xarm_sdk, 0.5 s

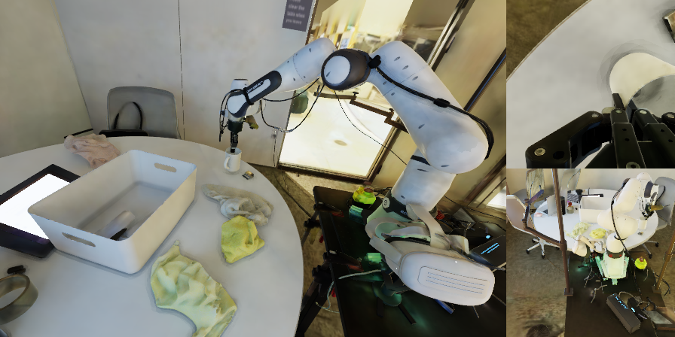R 633 -384 103, 1 0 -100, -31 95 0, 6. Camera 454 548 594, 5 -85 -53, -98 -15 14
arm.set_servo_cartesian([632.6, -384.3, 102.8, -180.0, 0.7, -161.9])
arm.set_gripper_position(59)

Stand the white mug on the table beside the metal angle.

arm.set_servo_cartesian([640.0, -391.1, 89.2, -179.9, 1.7, -161.5])
arm.set_gripper_position(0)
